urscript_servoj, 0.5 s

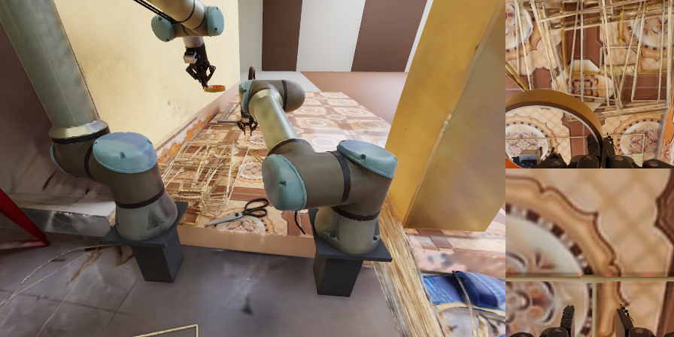R joints 104 -12 26 -120 -94 14, 906 75 44, 26 -1 -96, 1 100 0, 35. L joints 72 -91 108 -128 -85 -13, 578 233 383, 36 -3 -93, 7 100 0, 6. Camera -411 -57 531, 87 7 -50, 8 -100 0
servoj([1.8121, -0.2128, 0.4610, -2.0895, -1.6489, 0.2477]) # right
rq_move(153) # right
servoj([1.2564, -1.5801, 1.8799, -2.2382, -1.4910, -0.2188]) # left
rq_move(239) # left

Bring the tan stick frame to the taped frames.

servoj([1.8120, -0.2115, 0.4620, -2.0905, -1.6490, 0.2479]) # right
servoj([1.3043, -1.5410, 1.8012, -2.1962, -1.4832, -0.2390]) # left
rq_move(255) # left
